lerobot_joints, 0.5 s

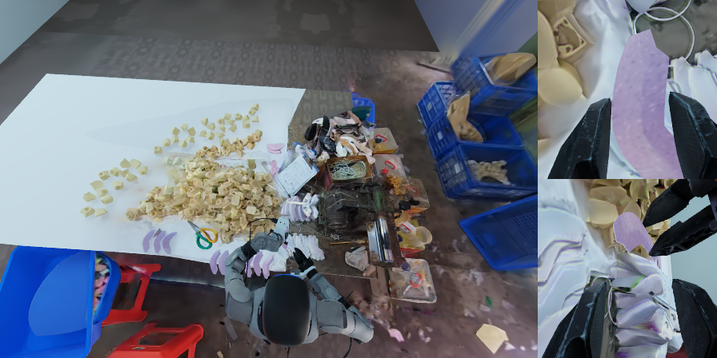R joints 9 -45 43 -22 -53 4 -11, 215 -61 99, 76 60 -25, 34 -5 94, 38. L joints -46 25 -37 -6 -103 56 70, 299 1 94, 47 -26 -84, -32 -94 11, 31. Camera 56 53 1109, 46 3 -89, 8 -100 0
{"right_j1.pos": 8.9, "right_j2.pos": -44.7, "right_j3.pos": 43.1, "right_j4.pos": -21.5, "right_j5.pos": -52.7, "right_j6.pos": 4.5, "right_j7.pos": -11.4, "right_grip.pos": 46, "left_j1.pos": -46.0, "left_j2.pos": 24.7, "left_j3.pos": -37.2, "left_j4.pos": -5.8, "left_j5.pos": -103.4, "left_j6.pos": 55.7, "left_j7.pos": 70.2, "left_grip.pos": 38}

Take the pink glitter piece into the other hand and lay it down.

{"right_j1.pos": 8.9, "right_j2.pos": -44.7, "right_j3.pos": 43.1, "right_j4.pos": -21.5, "right_j5.pos": -52.7, "right_j6.pos": 4.4, "right_j7.pos": -11.5, "right_grip.pos": 45, "left_j1.pos": -47.5, "left_j2.pos": 19.4, "left_j3.pos": -32.4, "left_j4.pos": -2.1, "left_j5.pos": -105.5, "left_j6.pos": 57.4, "left_j7.pos": 76.9, "left_grip.pos": 26}
